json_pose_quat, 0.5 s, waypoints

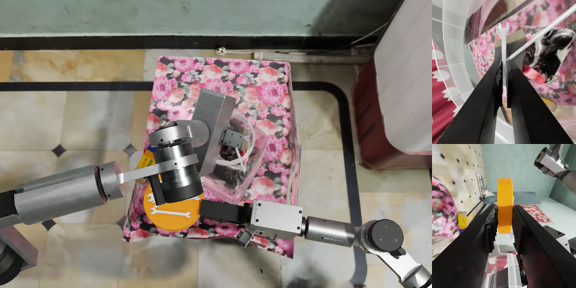R 341 -55 217, 18 98 -2, 1 2 100, 20. L 505 -86 198, 35 -24 -90, -85 31 -42, 5. Camera 240 -89 917, 31 3 -95, 1 -100 -3
{"right": {"position": [0.341, -0.055, 0.217], "rotation": [0.059, 0.066, 0.710, 0.698], "gripper": 0.020}, "left": {"position": [0.505, -0.086, 0.198], "rotation": [0.080, -0.550, 0.806, -0.204], "gripper": 0.005}}

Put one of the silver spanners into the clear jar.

{"right": {"gripper": 0.000}, "left": {"position": [0.507, -0.092, 0.192], "rotation": [0.083, -0.544, 0.815, -0.181], "gripper": 0.000}}
